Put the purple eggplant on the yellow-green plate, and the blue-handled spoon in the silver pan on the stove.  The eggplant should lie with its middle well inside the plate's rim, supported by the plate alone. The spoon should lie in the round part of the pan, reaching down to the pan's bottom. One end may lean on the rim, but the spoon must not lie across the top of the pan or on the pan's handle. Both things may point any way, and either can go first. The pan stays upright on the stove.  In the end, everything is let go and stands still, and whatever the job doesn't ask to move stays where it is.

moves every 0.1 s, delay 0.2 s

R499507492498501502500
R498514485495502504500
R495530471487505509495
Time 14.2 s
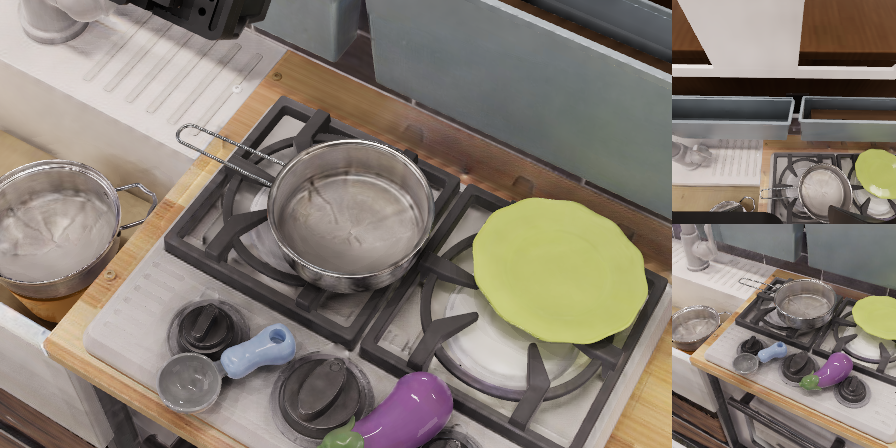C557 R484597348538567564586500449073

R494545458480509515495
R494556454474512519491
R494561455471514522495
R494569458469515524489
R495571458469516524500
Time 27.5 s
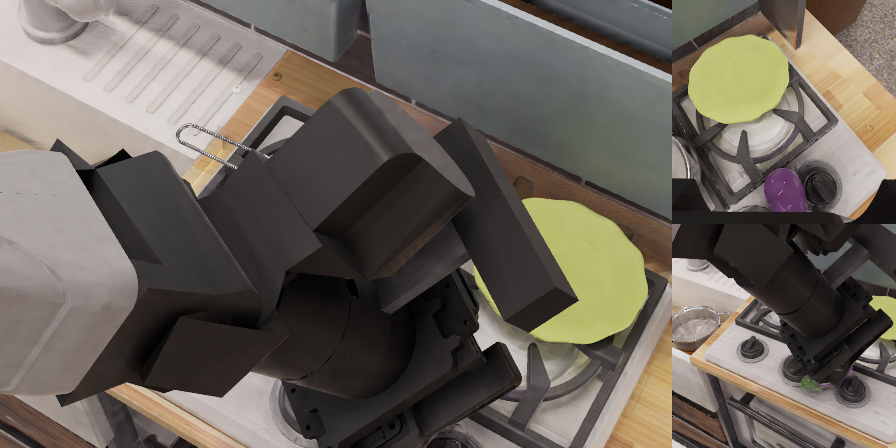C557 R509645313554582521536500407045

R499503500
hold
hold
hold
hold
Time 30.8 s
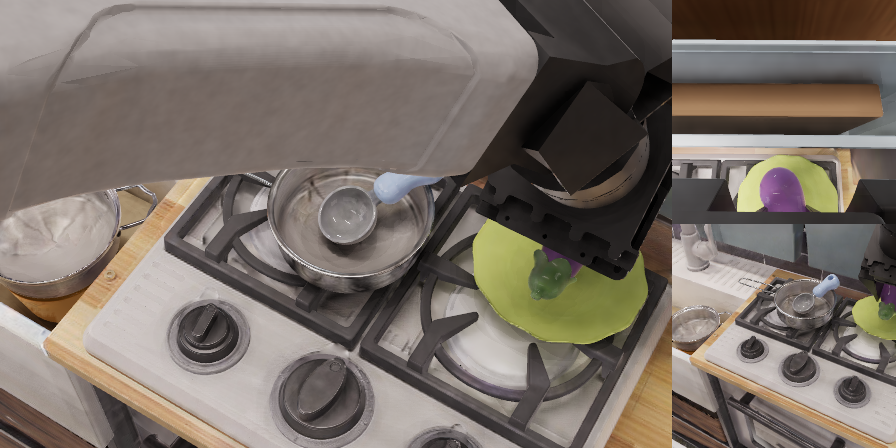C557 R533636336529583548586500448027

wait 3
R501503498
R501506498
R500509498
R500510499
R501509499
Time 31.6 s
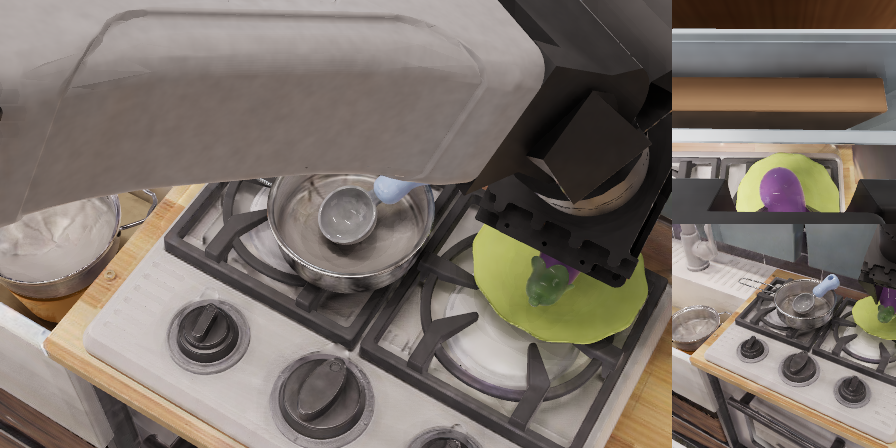C557 R533637335528583548586501449027

R501505500
R501502500
hold
hold
hold
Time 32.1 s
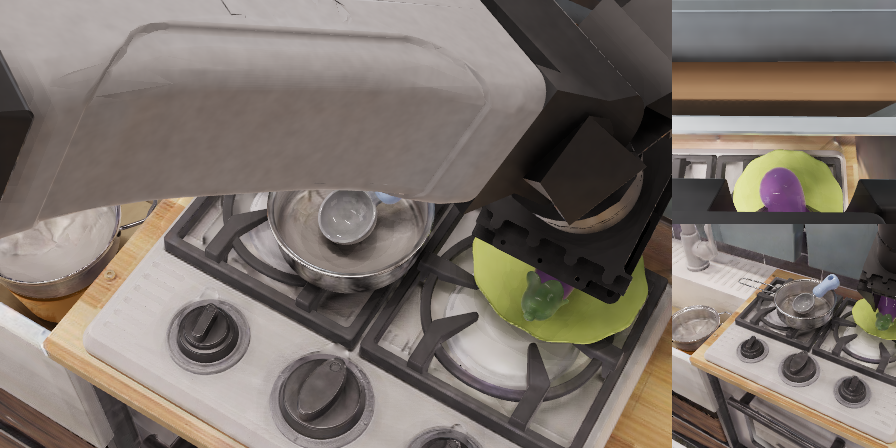C557 R532640335527584548586502449027

hold
hold
R501499500500500499522
R501499500500500499522
R500499500500500499521
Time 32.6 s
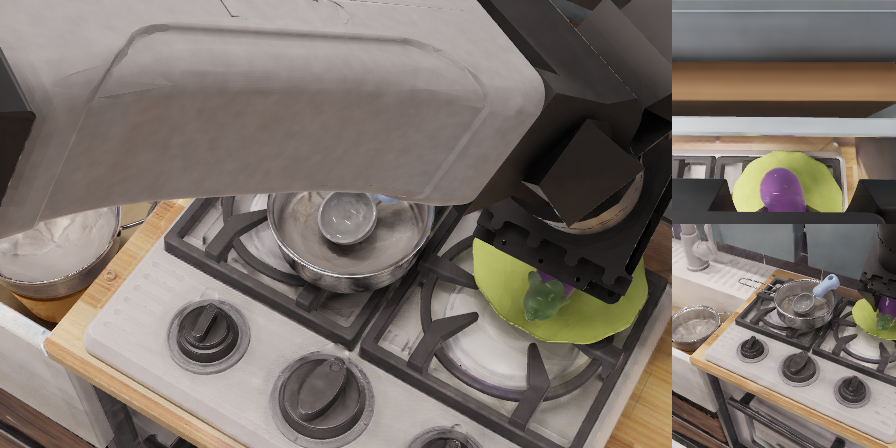C557 R533640335528583548586501449027

hold
hold
R501498500
R501498500
R503486502
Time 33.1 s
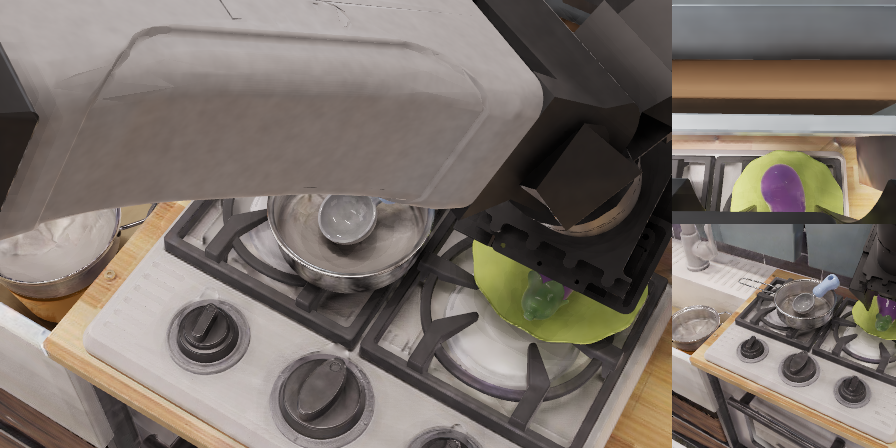C557 R533641335528583548586501449049

R505474503
R504454502
R507437504503500495500
R494437497503500494518
R482438489504500493518
R479449488504500493515
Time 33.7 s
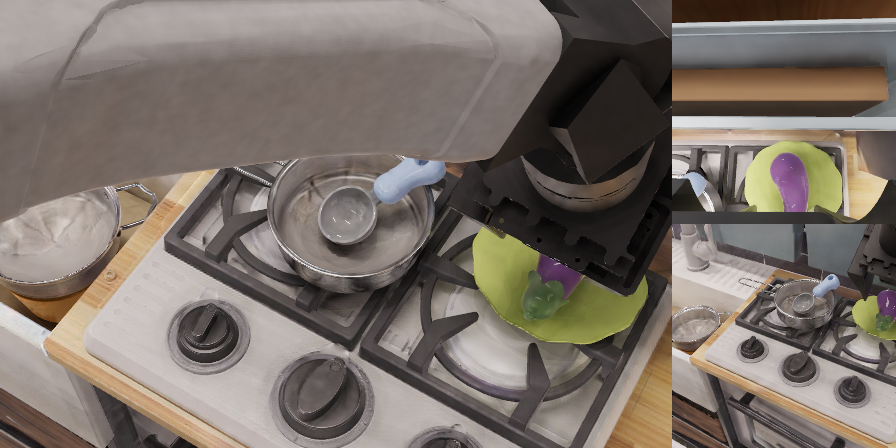C557 R530633333523586545586505449054

R478464487503500494500
R484484491
R490495494
R496497498
R497495498
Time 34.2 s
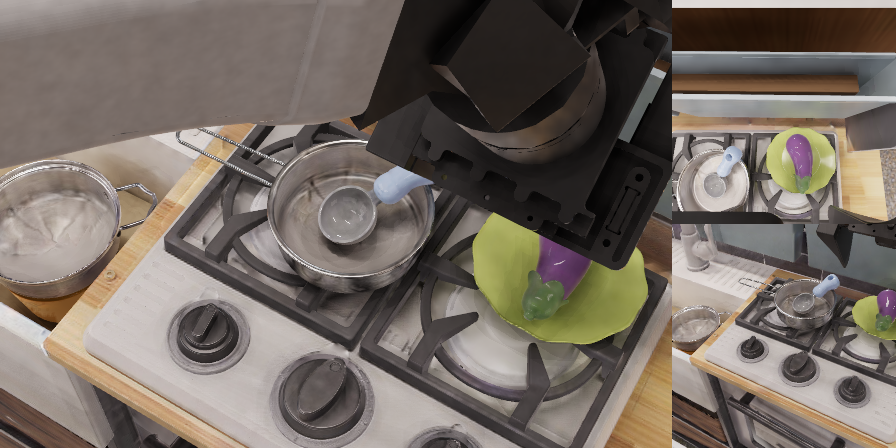C557 R523619330528583548586501449073

R497495498
R497495499
R498495499
R499496500
R500498500
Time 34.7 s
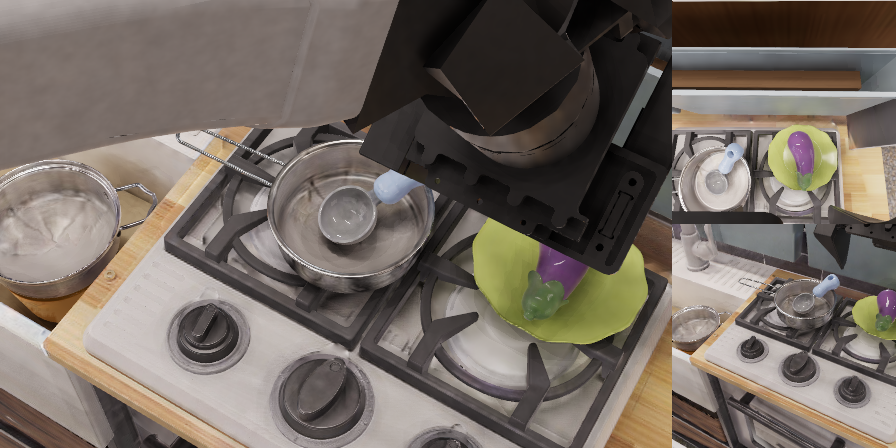C557 R522619329528583548586501449073

hold
hold
hold
hold
hold
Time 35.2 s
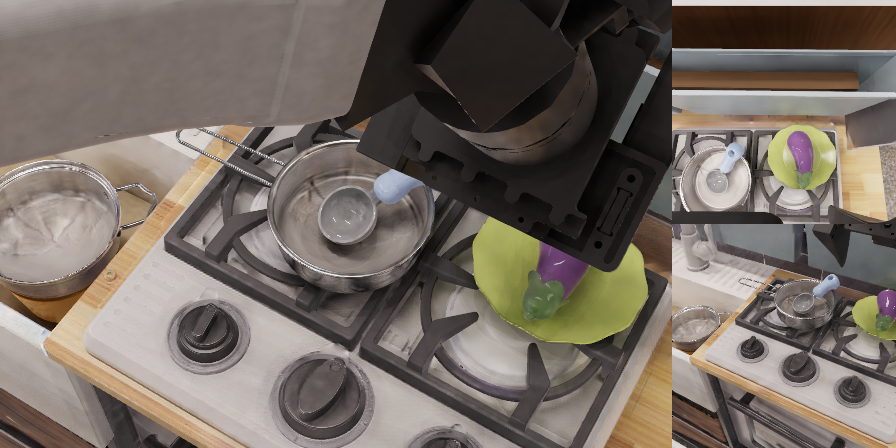C557 R522618329528583548586500449073

hold
hold
hold
hold
hold
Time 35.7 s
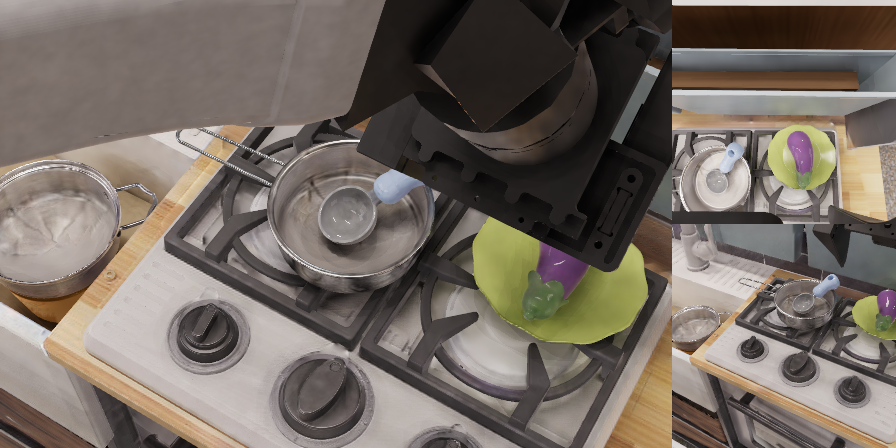C557 R522618329528583548586500449073

hold
hold
hold
hold
hold
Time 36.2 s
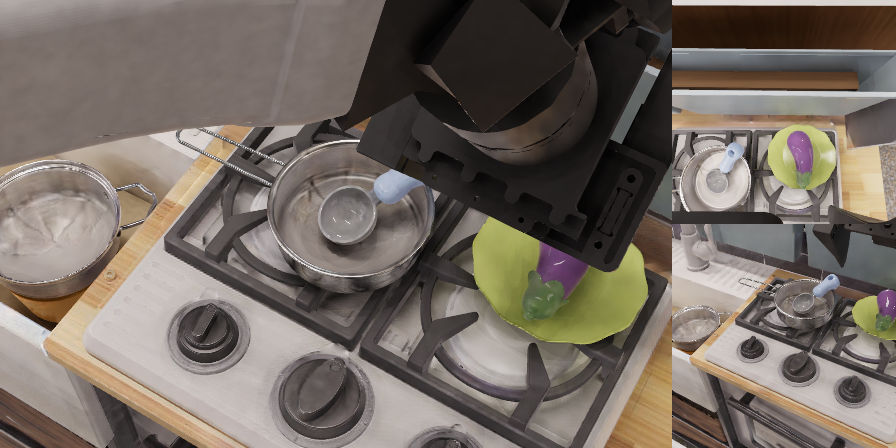C557 R522618329528583548586500449073

done
